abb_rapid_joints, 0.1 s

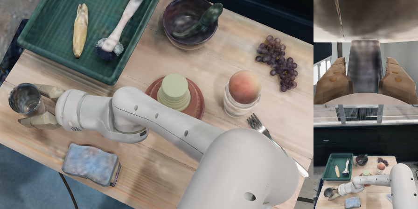R joints -3 75 62 93 47 22 53, 401 308 47, -21 94 -28, -98 -22 0, 77. Camera 208 -121 1101, 29 13 -95, 41 -91 0
MoveAbsJ [-3.2,75.2,61.8,92.6,47.0,22.0,52.8], vmax, fine, tool0;
g_MoveTo 76.8;

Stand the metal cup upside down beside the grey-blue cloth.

MoveAbsJ [-3.1,75.6,61.9,92.5,46.8,21.8,52.5], vmax, fine, tool0;
g_MoveTo 36.8;
